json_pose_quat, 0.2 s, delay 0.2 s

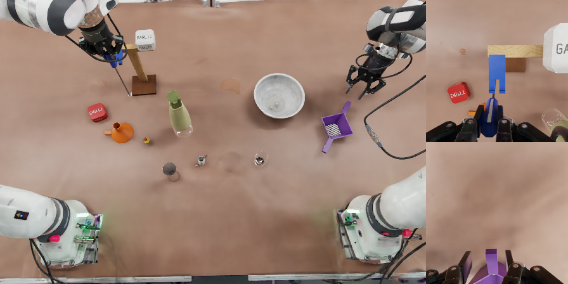R 454 -545 73, -42 27 -86, -53 -85 -1, 45. L 487 341 282, -1 3 -100, 7 -100 -3, 18. Camera -82 9 1055, 33 0 -94, -1 -100 -1
{"right": {"position": [0.454, -0.545, 0.073], "rotation": [0.075, -0.929, 0.264, 0.250], "gripper": 0.045}, "left": {"position": [0.487, 0.341, 0.282], "rotation": [0.013, -0.999, -0.033, 0.003], "gripper": 0.018}}

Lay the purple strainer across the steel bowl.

{"right": {"position": [0.454, -0.547, 0.072], "rotation": [0.071, -0.930, 0.260, 0.250]}, "left": {"position": [0.487, 0.340, 0.282], "gripper": 0.000}}
